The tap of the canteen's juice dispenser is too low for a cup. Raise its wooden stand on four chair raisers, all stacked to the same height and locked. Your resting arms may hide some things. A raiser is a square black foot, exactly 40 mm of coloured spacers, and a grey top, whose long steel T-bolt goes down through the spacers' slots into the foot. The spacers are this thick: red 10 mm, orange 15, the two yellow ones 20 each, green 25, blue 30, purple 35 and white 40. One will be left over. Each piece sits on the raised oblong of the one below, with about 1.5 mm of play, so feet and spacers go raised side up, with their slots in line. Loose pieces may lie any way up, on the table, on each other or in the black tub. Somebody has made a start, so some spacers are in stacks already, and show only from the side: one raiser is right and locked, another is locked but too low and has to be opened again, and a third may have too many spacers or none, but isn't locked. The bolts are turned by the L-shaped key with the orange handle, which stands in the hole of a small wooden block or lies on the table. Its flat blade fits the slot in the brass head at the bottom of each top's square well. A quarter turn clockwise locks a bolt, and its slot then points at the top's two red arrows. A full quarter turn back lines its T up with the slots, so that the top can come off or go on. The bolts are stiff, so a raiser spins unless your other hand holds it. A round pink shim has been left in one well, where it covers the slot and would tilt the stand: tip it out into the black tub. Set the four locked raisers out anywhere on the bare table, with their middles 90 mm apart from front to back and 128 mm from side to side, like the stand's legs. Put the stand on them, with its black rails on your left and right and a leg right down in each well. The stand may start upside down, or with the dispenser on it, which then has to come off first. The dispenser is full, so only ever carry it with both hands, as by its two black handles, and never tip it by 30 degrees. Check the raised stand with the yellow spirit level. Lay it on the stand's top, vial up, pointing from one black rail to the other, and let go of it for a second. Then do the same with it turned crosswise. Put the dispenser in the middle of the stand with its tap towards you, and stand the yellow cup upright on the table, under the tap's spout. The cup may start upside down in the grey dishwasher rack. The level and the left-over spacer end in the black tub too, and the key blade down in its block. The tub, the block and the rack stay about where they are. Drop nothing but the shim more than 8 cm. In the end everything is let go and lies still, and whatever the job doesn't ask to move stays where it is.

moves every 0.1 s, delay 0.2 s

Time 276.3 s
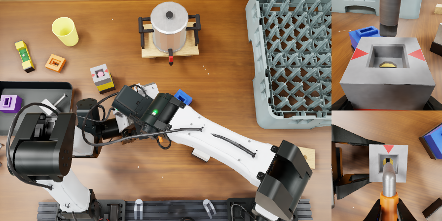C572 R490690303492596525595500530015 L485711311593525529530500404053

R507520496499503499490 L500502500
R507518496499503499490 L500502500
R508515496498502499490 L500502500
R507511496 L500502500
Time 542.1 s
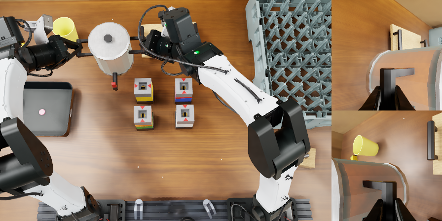C572 R480681359434558547569572509014 L435680356557558558571429501015

R500565495493503495490 L499565495491501499490
R499554496494503496490 L499556495491501499490
R498544497495503497490 L498547496492501499490
R499539496495503497490 L499542495492501499490
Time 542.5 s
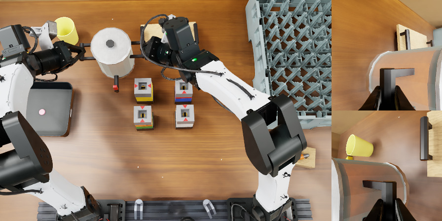C572 R479688360434557548569572509014 L435687357557558559571430500015

R499538494494503496490 L499541494491501499490
R500539493493503496490 L500542492490501499490
R500539493493503496490 L500542492490501499490
R500539493493503496490 L500543492490501499490
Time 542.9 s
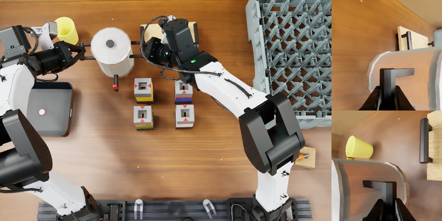C572 R479688361433556549568572510014 L434687358557557560572430499015

R500539493493503496490 L500543491490501499490
R500535493493503496490 L500539491490501499490
R501525495495502496490 L500529493492501499490
R501511499499502497490 L501513497496501500490
R501501502501502498490 L501503499
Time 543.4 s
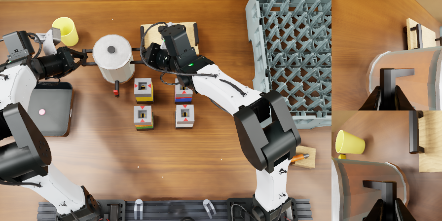C572 R479697358435561545570572504014 L434696356558560555571429503015

R502498503502501498490
R502498503502501498490
R502497503
R502498502
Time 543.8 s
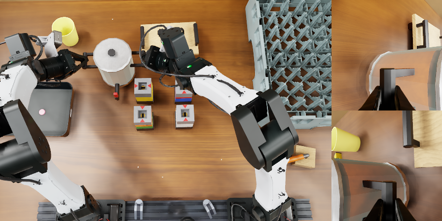C572 R479698358435561545570571503014 L434697356558561554571429504015

R502497503
R502497503
R502497503
R501496503
R502497503
R503504502 L502506499499499499490
R504512501501500498490 L503514497498499498490
R504516501 L503518498
R504520500 L503521497497499499490
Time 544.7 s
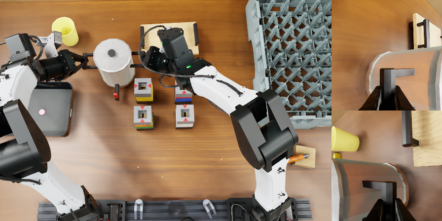C572 R479698358436562546571571504014 L434697356558560555570429503015

R503520499 L502521497497499499490
R503517499499499499490 L502518496497499499490
R502513499 L501514497
R502511500500499500490 L501511498
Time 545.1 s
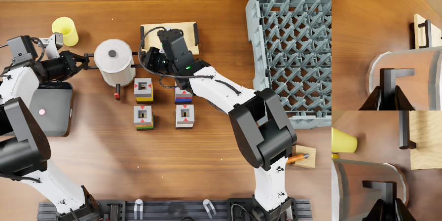C572 R479700359437562546571570504014 L434700356558560555570429503015

R502510500 L501510498
R502510499 L501510497
R502510499 L501510497
R502510499 L501510497
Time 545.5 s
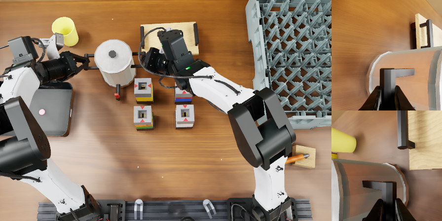C572 R479701359436562547571570505014 L434701356558560555570429503015

R502509499 L501510497
R502507498 L502509497
R502505499 L502506497
R502502500 L501503498
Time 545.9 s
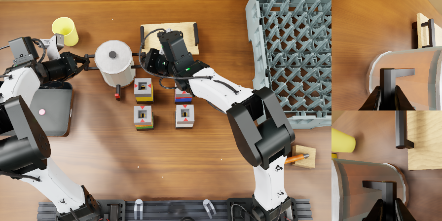C572 R479702359436562546571570504014 L434702356558560555570429504015

R502502500 L501503498
R502503500 L501503498
R501503499 L501503498
R500502499 L501503498
R500503498 L501503498
R500503498 L501503498
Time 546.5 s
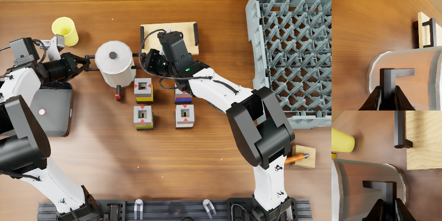C572 R479702359436561547571570505014 L434702356558560555570428504015

R500502498 L501503498
R500502498 L501503498
R500502498 L501503498
R500502498499500500530 L501503498499500501530
R501502499499500500530 L500502498499500501530
R501503498498500500522 L500502499500500501522
R502506497496502500500 L496502500500499503500
R502506497496503500500 L495502500500499503500
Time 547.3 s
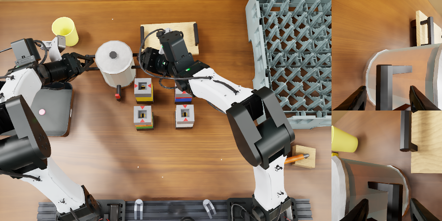C572 R478701359435560547571570509043 L436702355560559554568427504043

R503505498496503500500 L495501501500499503500
R503505498497503500500 L495501501501499503500
R503504499498502500500 L495501501501499503500
R512493492 L487489496502499503500
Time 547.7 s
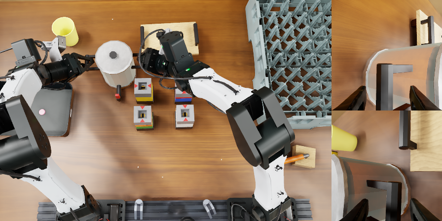C572 R478702359435561547571570508043 L435703355560559554568427505043

R522483486 L478477491504499504500
R525474484 L475472487504500503500
R523466488503501502500 L472472488505500503500
R516470495504500503500 L482473493506502503500
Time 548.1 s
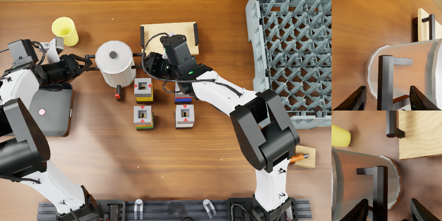C572 R484701354437563545572569504043 L432699351558561554569428507043

R511479499503499502500 L490471498508504503500
R520486516502500497500 L510456509510505507500
R531488529502500493500 L525443518511505512500
R543480546506500490500 L541441524508503519500
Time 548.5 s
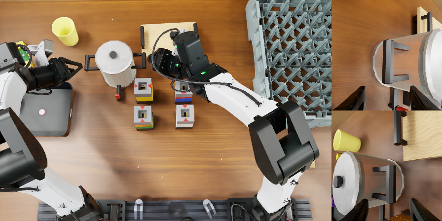C572 R491694354439564547573568501043 L430692348556563554573432504043

R548477555509498488500 L550448526505501524500
R552489553507496484500 L540483523499495525500
R552498549505495482500 L526513521496491525500
R551504545504494481500 L506524519496487522500
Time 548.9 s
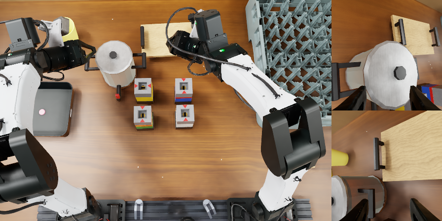C572 R507687368448569550580560500043 L447677354547569555585448492043

R551506542503494480500 L493522519498487519500
R541524530502494482500 L487519513497489513500
R531540520501494485500 L489517508496492507500
R516540511500494489500 L493514506497495504500
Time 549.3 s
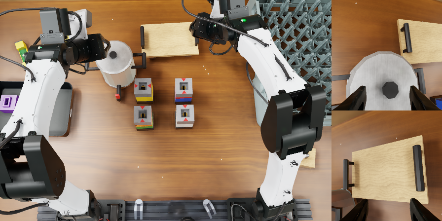C572 R524688380459577549589546502043 L450680359528577558594466500043

R505531508502495493500 L497512505497497502500
R501519506503496496500 L499512505497498501500
R501516503501497497500 L500512505497498500500
R501514501499498497500 L500508505
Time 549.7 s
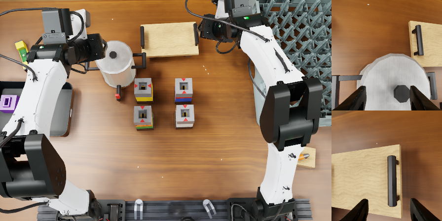C572 R527695383462578549591540506043 L448682359524578558595469503043

R501513501499499498500 L500502504
R501513501 L500497504
R501513501 L500495503
R501513501 L500496503
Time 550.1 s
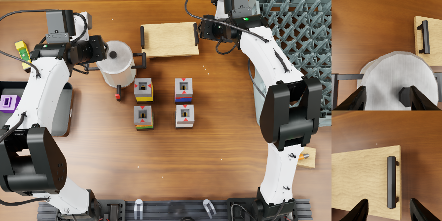C572 R527695382462578549592540507043 L448685359523580556595469505043

R501512500 L500498502
R501508500
R501503500
hold
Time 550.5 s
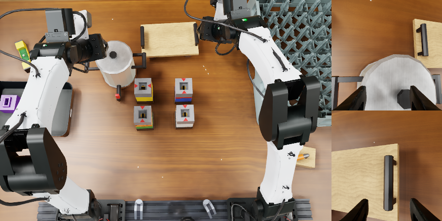C572 R527698382463580548592538507043 L448684360523579556595469505043

hold
hold
L522485512503502507500
L544470524506504513500
L560468526505503522500
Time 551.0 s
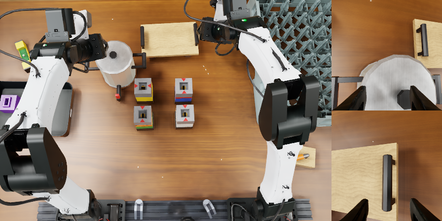C572 R527699382463580548592538507043 L452681363522579558596472503043

L557477521502499529500
L545509512499493534500
L536533508500490537500
L524552505500488537500
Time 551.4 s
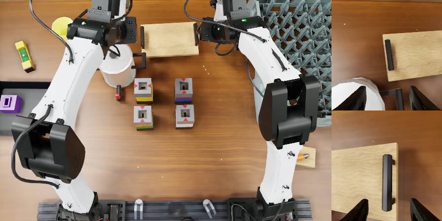C572 R527699382463580548592538507043 L478675370506581559600497494043

L515557505501488536500
L495548513503488529500
L480537521505489522500
L474516523507492513500
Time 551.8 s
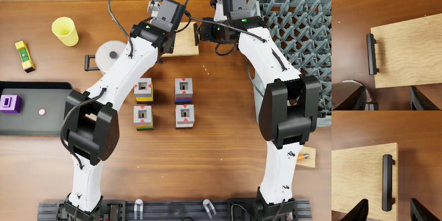C572 R527699382463580548592538507043 L489694371479580556596527497043

L472501520506494508500
L476494512504495505500
L480496507501497505500
L486499503500498504500
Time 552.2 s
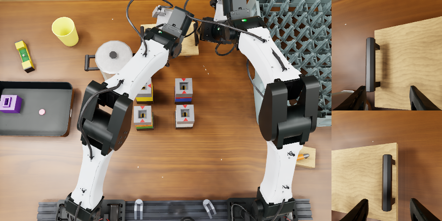C572 R527699383463580548592538507043 L485698377470575559594534505043

L489500502500499504500
L488501502499499504500
L488501501499499504500
L490502501499499503500
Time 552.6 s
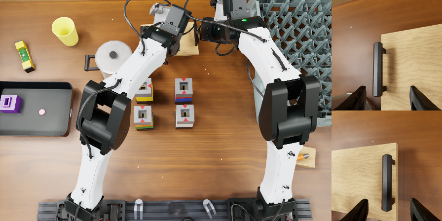C572 R527699383463580548592538507043 L484698378469574560594535505043

L492502500
L496502499
L499502499
L500503499
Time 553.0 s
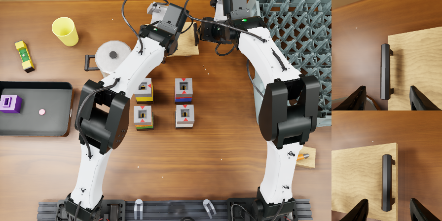C572 R527699383463580548592538507043 L482697378467573560593537506043

L500502499
hold
hold
hold
